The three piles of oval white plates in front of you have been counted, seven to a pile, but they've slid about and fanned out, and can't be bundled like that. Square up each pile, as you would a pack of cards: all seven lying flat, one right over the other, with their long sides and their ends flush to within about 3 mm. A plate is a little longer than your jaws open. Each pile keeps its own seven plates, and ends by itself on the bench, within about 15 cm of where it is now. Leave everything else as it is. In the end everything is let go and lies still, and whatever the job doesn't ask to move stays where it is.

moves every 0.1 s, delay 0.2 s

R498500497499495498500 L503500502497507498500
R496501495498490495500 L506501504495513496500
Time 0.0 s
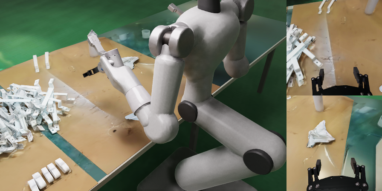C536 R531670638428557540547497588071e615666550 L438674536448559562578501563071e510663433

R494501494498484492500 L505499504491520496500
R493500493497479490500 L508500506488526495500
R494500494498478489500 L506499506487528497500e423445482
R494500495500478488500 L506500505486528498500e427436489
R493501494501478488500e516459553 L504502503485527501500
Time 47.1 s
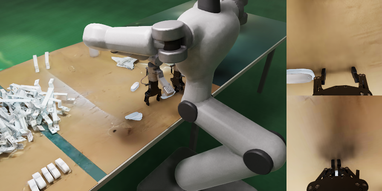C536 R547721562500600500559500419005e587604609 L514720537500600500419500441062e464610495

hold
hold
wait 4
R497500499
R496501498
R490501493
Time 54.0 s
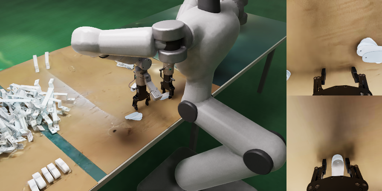C536 R533720553500600500559500419045e568603603 L498719526500600500419500441062e456607479

R506501505
R504500504
R502500502500501500495e507504503
R501500501500500500495e507506502
R500501500500500500490
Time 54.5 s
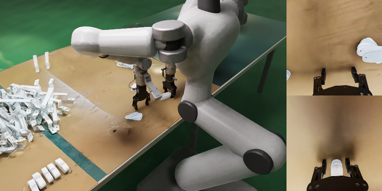C536 R536721554500600500559500419044e571603604 L498719526500600500419500441062e456607479

R500501499500501500492
R500501500500501500487
R500501500500500500491
R500501500500500500487
R500501500500500500491
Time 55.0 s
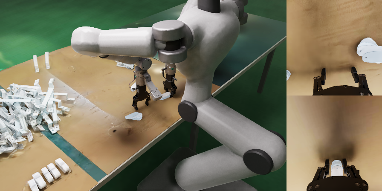C536 R536721554500600500559500419029e572605604 L498719526500600500419500441062e456607479

R500501500500500500494
R500501500500500500495
R500500500500500500495
R500500500500500500505
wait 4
R500499500500500500514 L504501502
R500498500500500500510 L508501505
R504498503500500500511 L516502511
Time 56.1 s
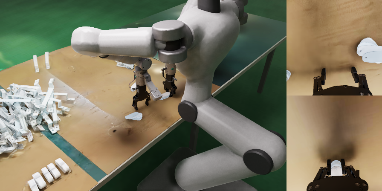C536 R536721554500600500559500419025e572605604 L498719527500600500419500441062e456607480

R508498507500500500505 L521502515
R507498506 L515501510
R507498507500500500496 L513501509
R508499507500500501495 L513501509
R510500508 L516501510
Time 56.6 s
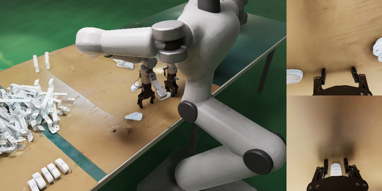C536 R538721556500600500559499419036e575604605 L505720531500600500419499441062e459610486

R507499505e512503503 L510501506
R503499503501500498467e504505501 L508500505
R501500499501501497467 L507500505
R499500499502500498479 L508500506
R499500499502499498500 L507500505
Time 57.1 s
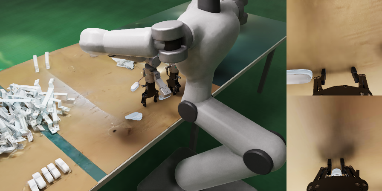C536 R542721558501600501558500419011e579604607 L510720535500600500419499442062e462612490

L506500504
L504500502
R500502500 L504500502
R500504500 L505500503
R500504499e494499498 L505500503e503495507
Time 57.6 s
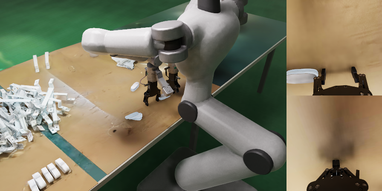C536 R541721558504600503559500419000e576605606 L512721537500600500419499442062e463613492

R501502499e494498498 L503500501e502495505
hold
hold
hold
hold
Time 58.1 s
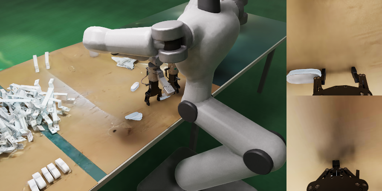C536 R541722558504600502559500419000e575605605 L514721537500600500419500441062e464612494

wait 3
R499500499 L500501500
R497500498501500499500
R495500497
R493500494
R493501493
R492501493
R494500495
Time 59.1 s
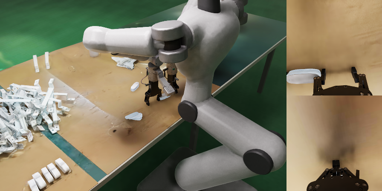C536 R539722557505600504559500419000e573605604 L514721537500600500419500441062e464612494

R496500496
R497500497 L499500499
R497500497 L498500498
R499499498e497495500 L494498496
R501499500e499495500 L491497493
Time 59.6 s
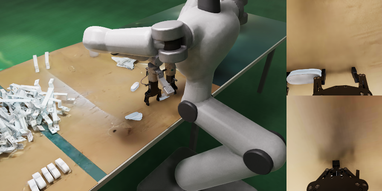C536 R538722556505600504559500419000e571606604 L513721537500600499419499441061e464612493

R502495502498500503500 L485494490
R502492502496500505500 L482492488
R503494503498501503540 L478489486
R501498502500501501540 L476487484
R496500497500500500540 L477485485
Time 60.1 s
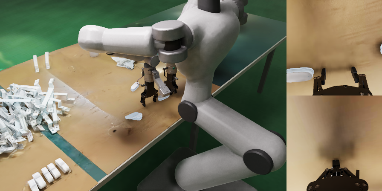C536 R538720556501600500559500419004e573604605 L508718533500600499419500442061e460608488

R492500494500500500522 L478484486
R481500486500500500509 L483486489
R474500479 L487489492
R479500483 L493493496
R480501483 L496495499
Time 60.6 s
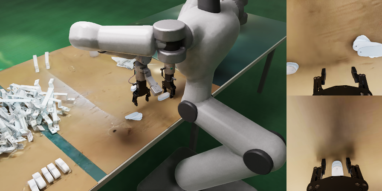C536 R533720553501600501558500418049e570605603 L498712526500600499419500441061e455601478

R476501481 L499495500
R477501481499499501493 L499496500
R484501486499499500493e480496487 L499498500
R493502493500500500493e485492491
R496500499
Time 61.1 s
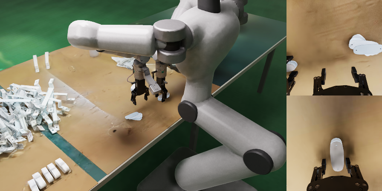C536 R523720545500600500558499419045e560608598 L497710525500600500419500442061e455600476

hold
hold
R500501500500499500493
R500501500500499500493
R500501500500500500487
